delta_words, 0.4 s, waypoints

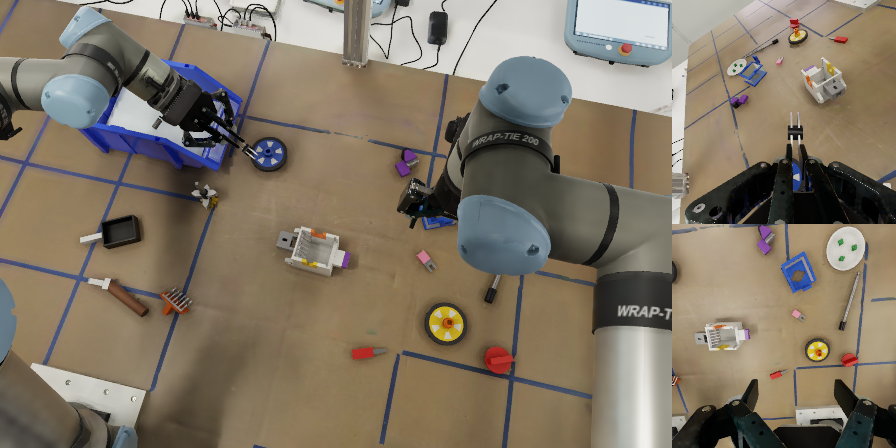R 162 647 197, -4 99 -13, 96 0 -29, 87. L -198 779 426, 65 72 -24, -61 31 -73, 11. Camera 972, 0 95 31, 100 0 0

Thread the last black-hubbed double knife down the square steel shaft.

R open 1 L right 91 up 70 near 129 tipaway 9 cw 20 tipright 14 close 11
